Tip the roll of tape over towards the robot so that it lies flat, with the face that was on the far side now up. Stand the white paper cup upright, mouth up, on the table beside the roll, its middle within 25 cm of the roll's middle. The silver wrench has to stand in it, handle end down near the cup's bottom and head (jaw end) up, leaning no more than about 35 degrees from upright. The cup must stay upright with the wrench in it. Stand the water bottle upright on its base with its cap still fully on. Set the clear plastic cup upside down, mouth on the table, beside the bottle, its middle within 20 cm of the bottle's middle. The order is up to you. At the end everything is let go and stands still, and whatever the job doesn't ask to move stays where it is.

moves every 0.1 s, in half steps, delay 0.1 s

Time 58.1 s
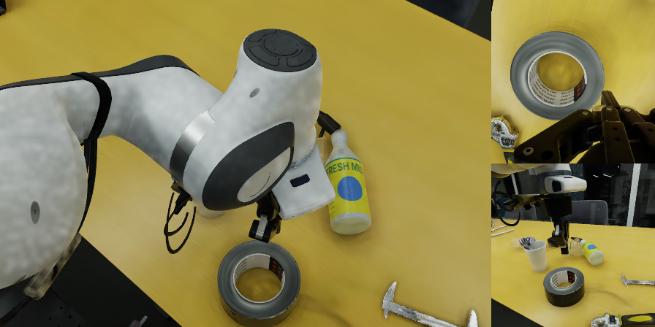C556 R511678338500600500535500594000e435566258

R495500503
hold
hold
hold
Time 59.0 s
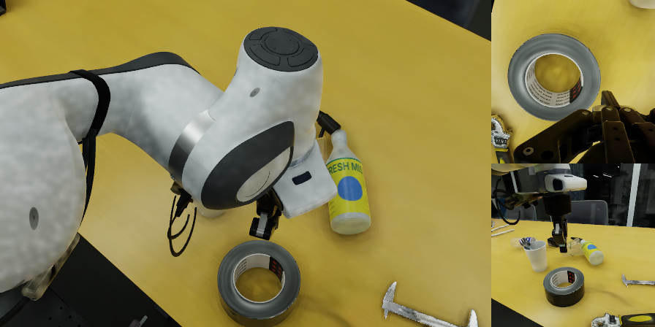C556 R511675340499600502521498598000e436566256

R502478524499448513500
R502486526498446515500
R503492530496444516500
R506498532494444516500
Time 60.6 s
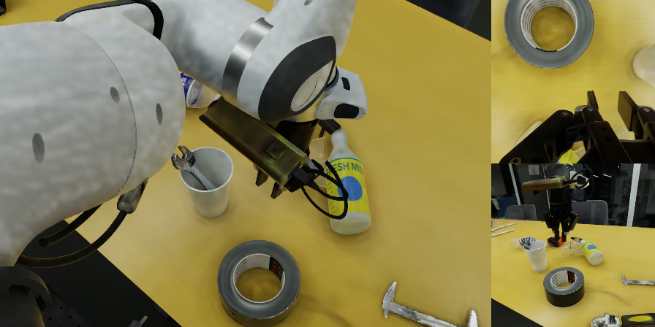C556 R510672353485598485421498561042e455566270

R521508528483444504540
R521508528483442504540
R521508528482442502534
R521508528482444502526
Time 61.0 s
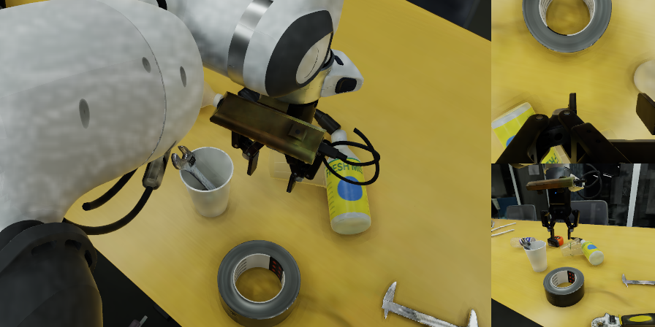C556 R511673355489597477408498539072e459567274

R521508528484444502517
R521508528484444500509
R521508528484444500500
R521506528481444499500
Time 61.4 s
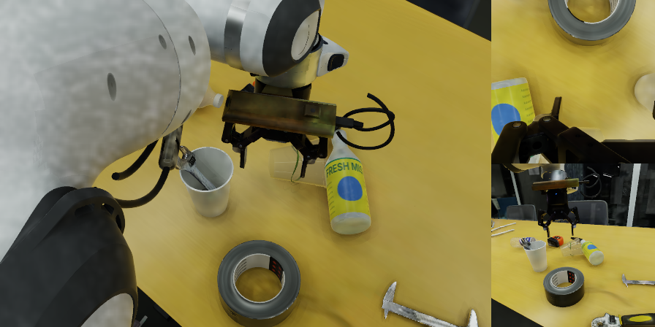C556 R512673359495595471401499512089e461569278

R521508528483444498500
R522508530483444498500
R522508530483444496500
R522508530483444496500
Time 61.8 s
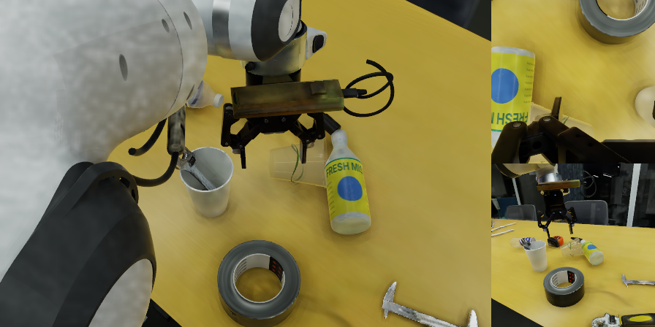C556 R513674362505594465401500483089e462570282

R520508530484444494500
R520510530484446494500
R522510532486446493500
R523512534488444493500
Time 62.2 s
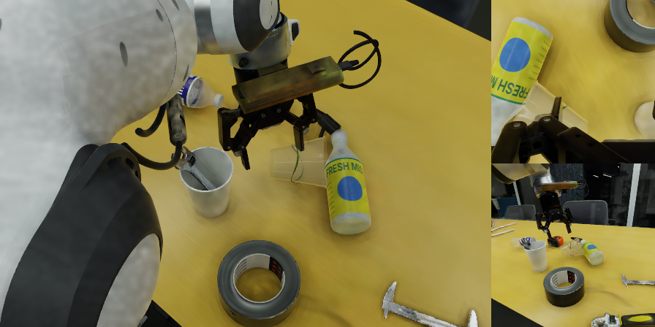C556 R513675365519591462411499454089e462571284

R524514537490444492500
R522516538491444490500
R519520536491442490500
R517520535493442489500
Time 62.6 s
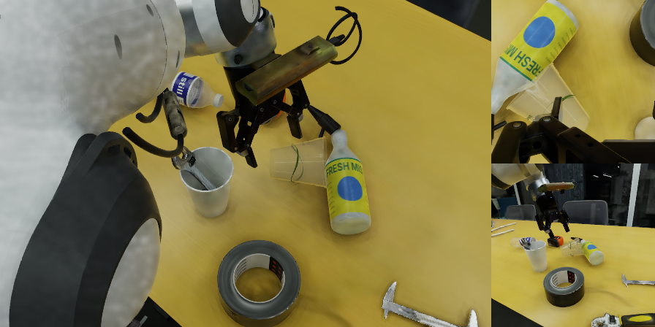C556 R515676369530588465425499434089e462571285

R517522535493442489500
R516520533495442489500
R516518531495442489500
R514514530497442486500
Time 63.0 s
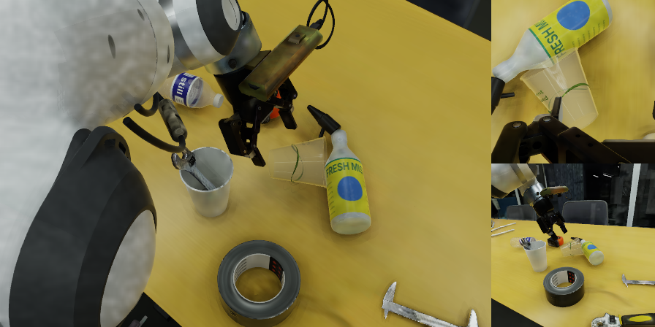C556 R517679374544586473450499413089e461571285

R513510526497446486500
R510508522499450488500
R507506519500458490500
R506506517500460490500
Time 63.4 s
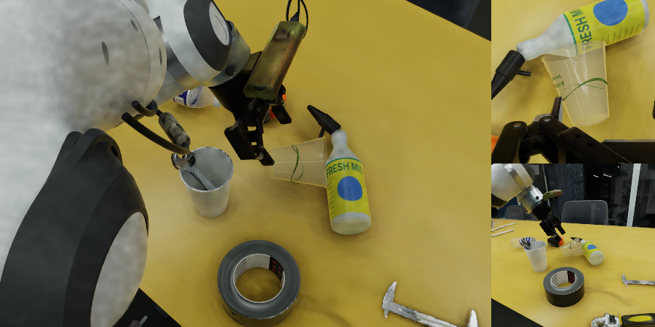C556 R517681377552584482469499405089e460570284

R508506517500460490500
R509506518500460490500
R509504512502470493500
R510500508503482495500
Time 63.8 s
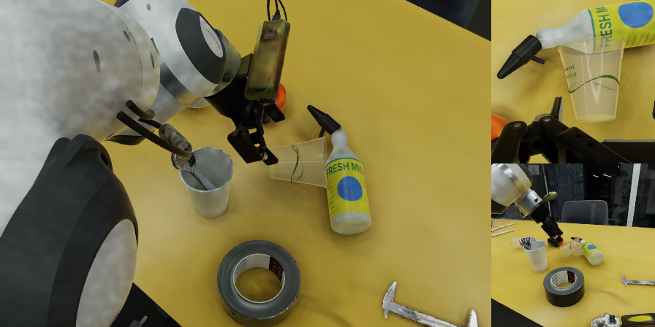C556 R517682379557582491486499401089e459569283

R511498503503490495500
R511496503501494496500
R509498504501494498500
R510498506
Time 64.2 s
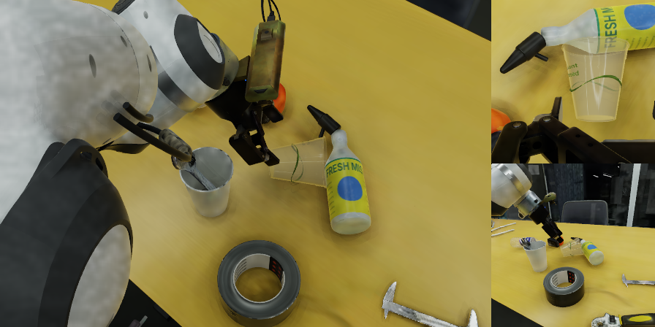C556 R517682379558581493489499401089e459569282

R509498504
R507498502
hold
hold
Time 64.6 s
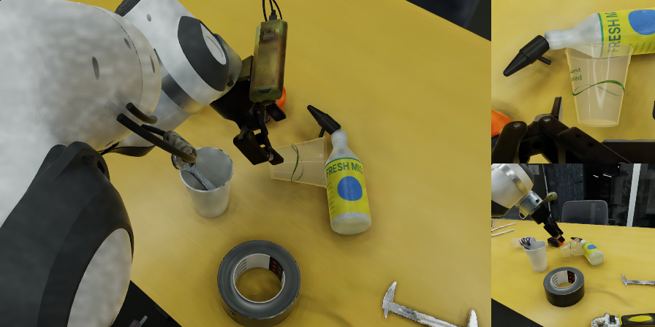C556 R519682379559581494491500400089e459569282

R496500501
hold
hold
hold
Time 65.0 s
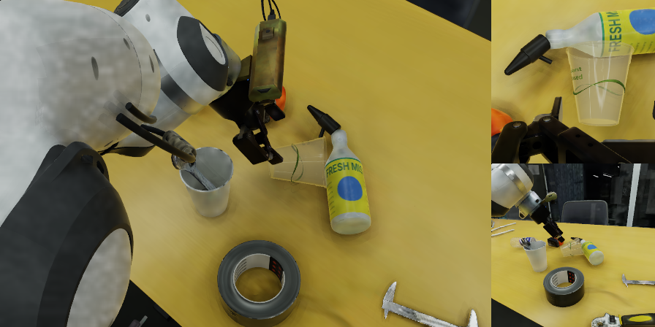C556 R518682380559581495491500400089e459569282

hold
R510528500500504500500
R518556498500506500500
R520564499502506500500
R524582504502506501500
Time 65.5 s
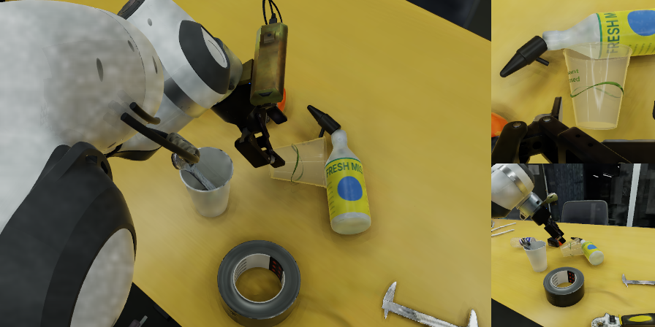C556 R520686378559580494491499400089e461570283

R527590508
R521572509
R517560510
R514546513
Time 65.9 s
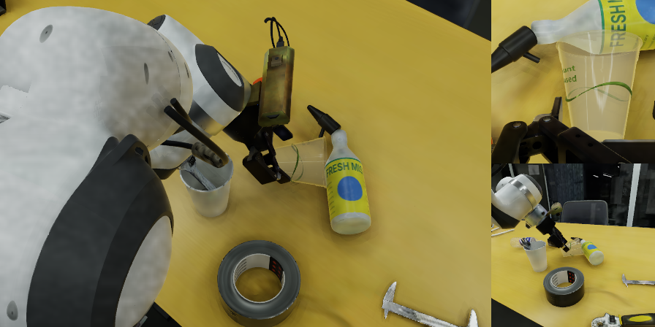C556 R523695377559581493490499400089e464572287

R512532516502504500460
R510522516502504500460
R509516518502504500460
R508512517502504500460
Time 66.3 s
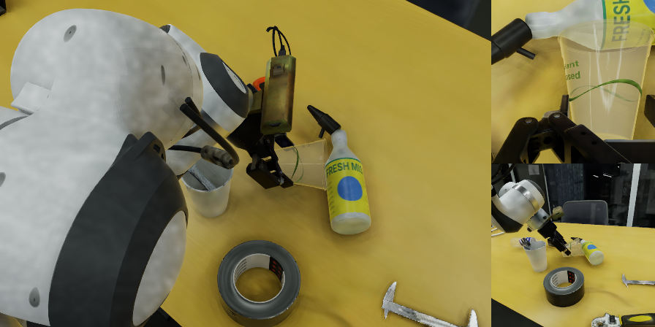C556 R523697377559581493490499400068e466573288

R508512517502504500460
R508514515502504500460
R505512513502504500460
R504512509
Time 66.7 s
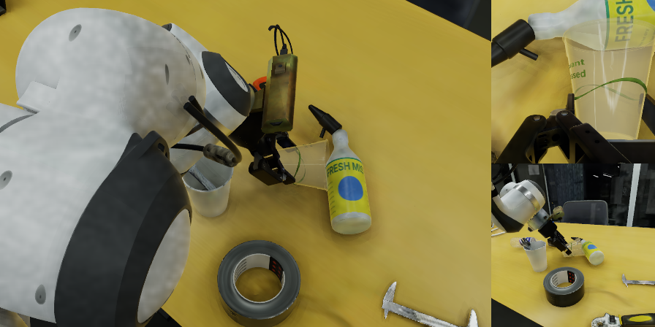C556 R524697378559580494489500401067e466573289

R499512504
R498512500
R495512497
R484492500
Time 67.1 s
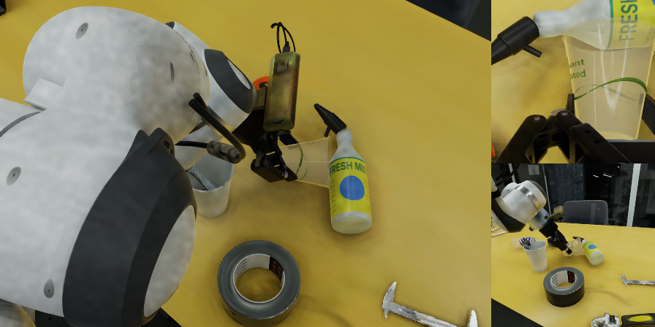C556 R525698380559580494488501401067e467574290

R472474503
R462456505
R456438507
R467440498
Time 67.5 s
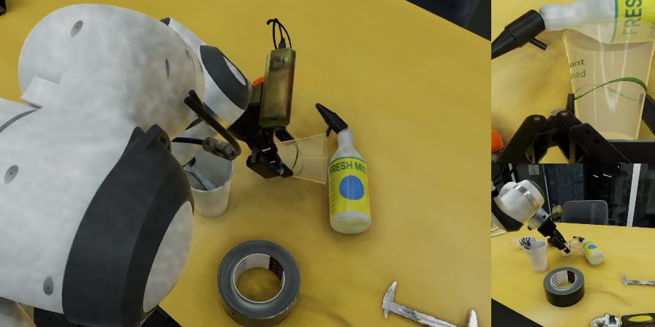C556 R521695383559581495488502401067e466574290

R477448489
R487462481
R490472478494500501490
R490476478494500501490
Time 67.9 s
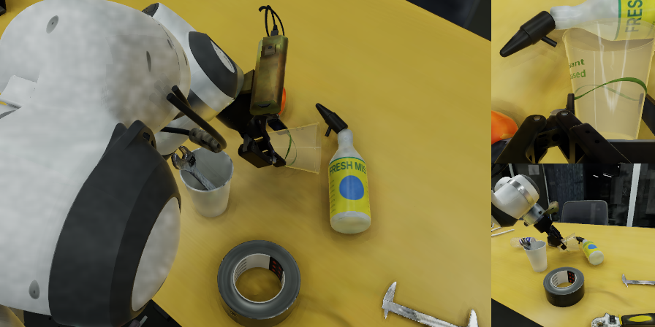C556 R520692383559581495488502401067e464573289

R491476482
R494482483
R497490486
R500498490
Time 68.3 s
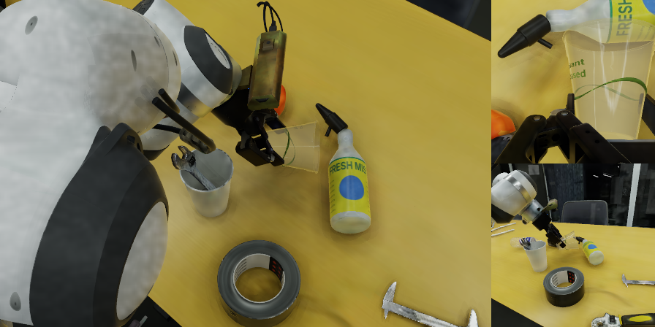C556 R518689381559581493488500401067e463572287

R501504496
R502506500
R503504503
R501504506
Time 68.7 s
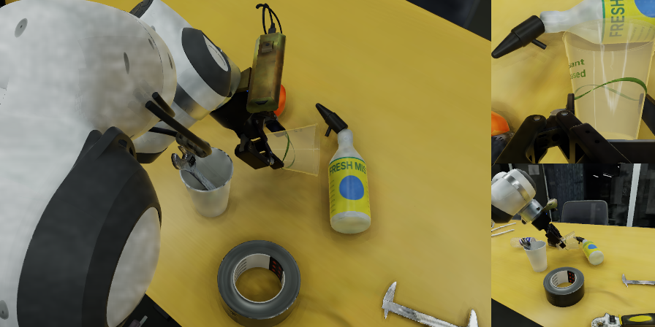C556 R519689380559581493488500401067e462571286

R500502506
R500502508
R500502508
R501502506
R501502506
R501502506
R500494508502498516490
R499486511504496532490
R500478510507496544490
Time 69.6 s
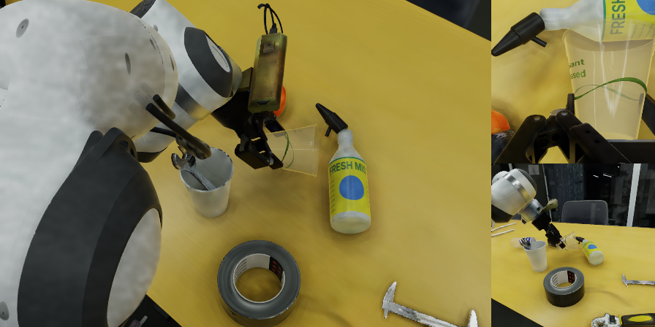C556 R518689381550586493488499401067e463571285

R504470509508496548490
R503472505508494549490
R500476506508494549490
R496482507506492550490
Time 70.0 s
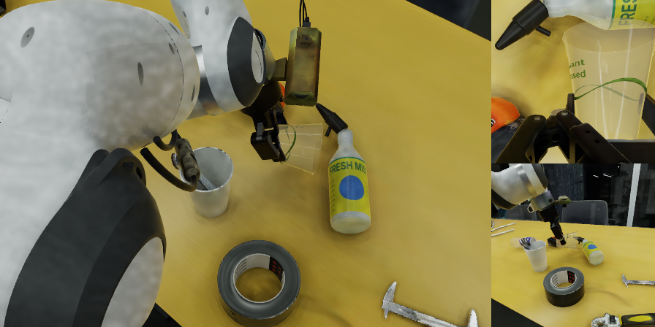C556 R518686382525597498490501401067e464570283

R494486508506492550490
R493490506504494550490
R491494504501494553490
R489500507499492556490
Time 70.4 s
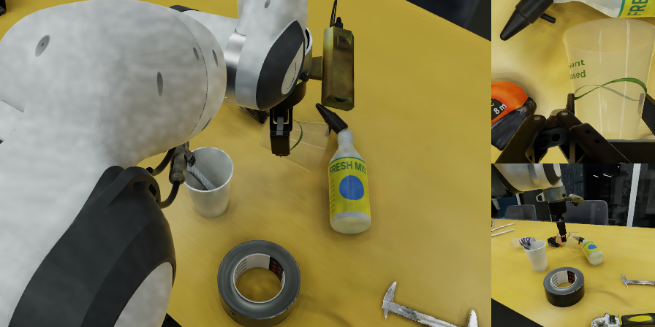C556 R518683383503600503491503400067e467571283

R490504511499492556490
R491506515500492558490
R491506515500492558490
R490506517500492560490
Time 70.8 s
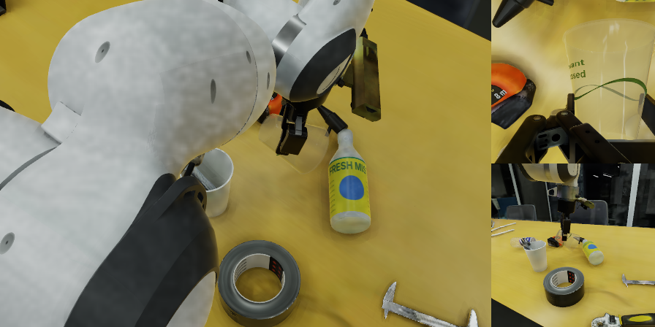C556 R518683383473596504494502400067e475575286

R490506517500492560490
R492504516500492560490
R492502516500492560490
R494502516500492560490
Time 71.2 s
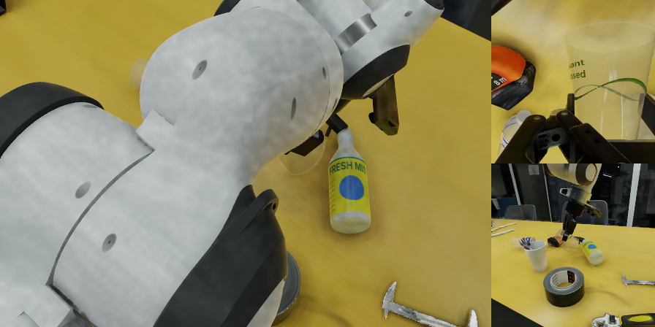C556 R517683384447585504495502400067e486582289

R494500516500492560490
R494500516501492562490
R496498516501490562490
R496498516501490562490
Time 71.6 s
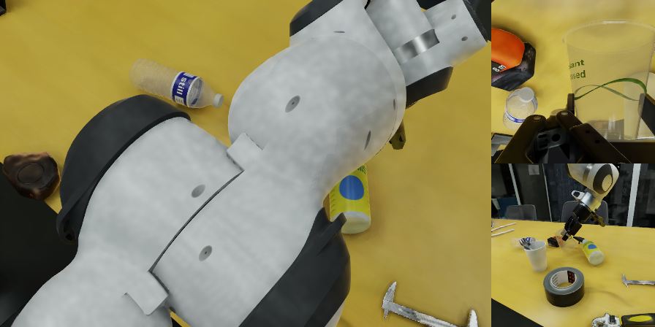C556 R516682385426567504497503400067e498593293

R498500515500490560490
R499514513499492548490
R500526510498494535490
R498530507498494525490
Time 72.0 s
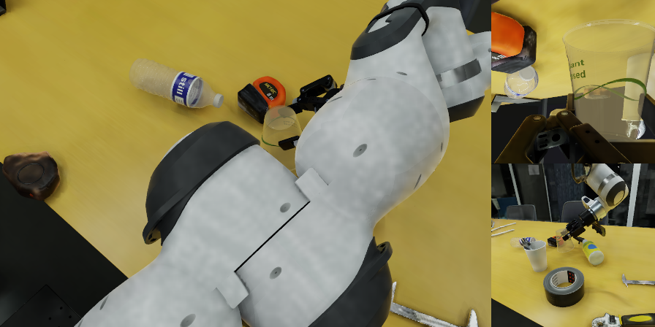C556 R516683386414550503498504400067e507604296

R495526505496494517490
R492520502495494514490
R492516500495494512490
R491516498494494510490
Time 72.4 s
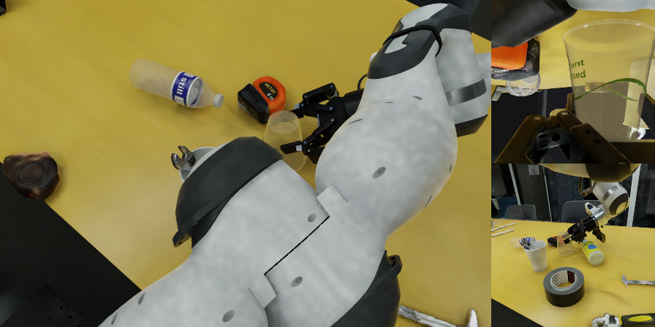C556 R517687388410544503499505400067e510612298

R491518496496494507490
R489520497495496505490
R488516495495496503490
R488512495495494503490
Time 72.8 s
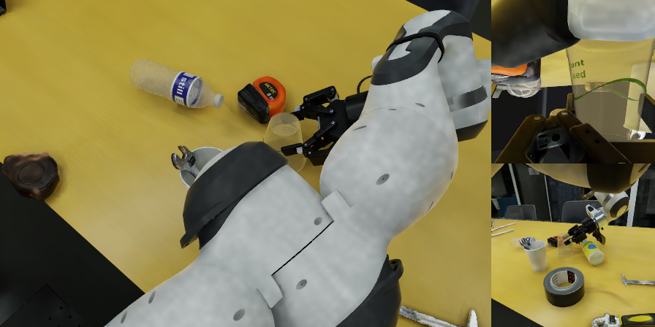C556 R517689388410543503499505400067e511614299

R488508495495494503490
R488508495495494503490
R488508495495494503490
R488508493495494503490
R490508494494496501490
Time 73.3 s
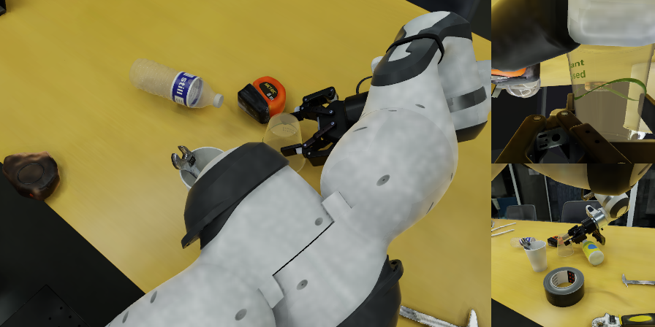C556 R516689388409542502499504400067e511615299

R495508495494496501490
R499506496
R503504497
R503504497
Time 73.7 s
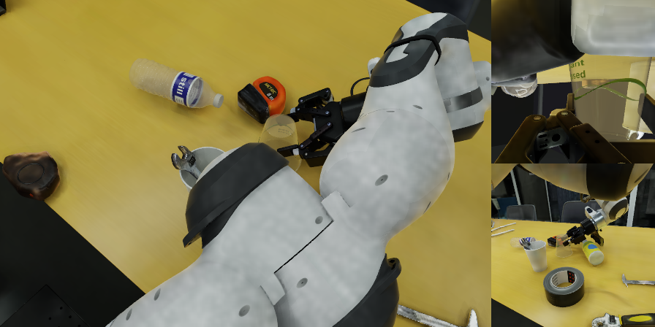C556 R515689388409541500501503400067e511616300

R503506497
R503506495
R503506495
R501506496
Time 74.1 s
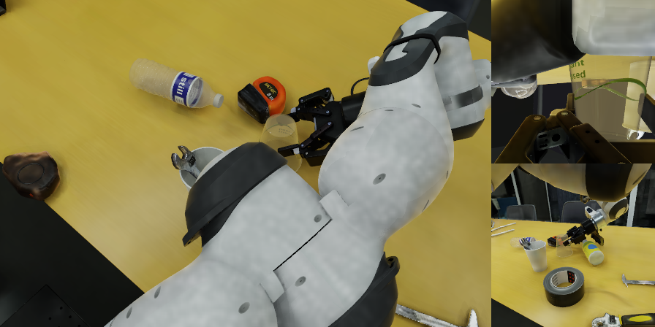C556 R515689387409541500501502400067e511616300

R501506498
R501506498
R501506498
R501506498500500498523
R501506498500500498523
R501506498500500498523
R497498503502502500515
